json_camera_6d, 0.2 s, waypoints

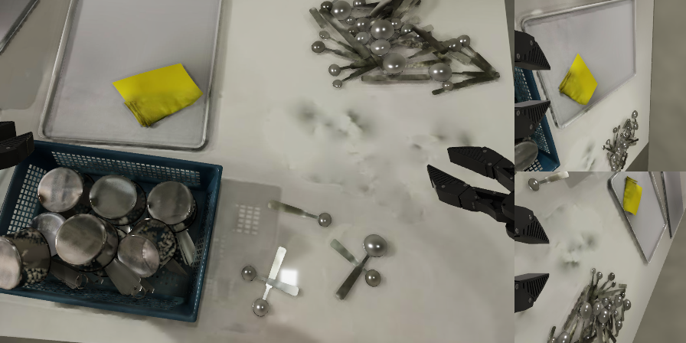R 277 -8 667, -46 -37 81, 78 -61 16, 37. L -346 -49 651, 55 -35 76, 82 39 -42, 39. Camera 782, 0 -33 -95
{"right": {"position": [0.277, -0.008, 0.667], "rotation": [-0.428, -0.704, -0.566, 0.779, -0.605, 0.164], "gripper": 0.037}, "left": {"position": [-0.346, -0.049, 0.651], "rotation": [0.146, -0.852, -0.503, 0.819, 0.389, -0.421], "gripper": 0.039}}

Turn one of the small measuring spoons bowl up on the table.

{"right": {"position": [0.241, -0.009, 0.669], "rotation": [-0.495, -0.666, -0.558, 0.703, -0.685, 0.194], "gripper": 0.037}, "left": {"position": [-0.327, -0.056, 0.644], "rotation": [0.118, -0.869, -0.480, 0.795, 0.373, -0.479], "gripper": 0.038}}
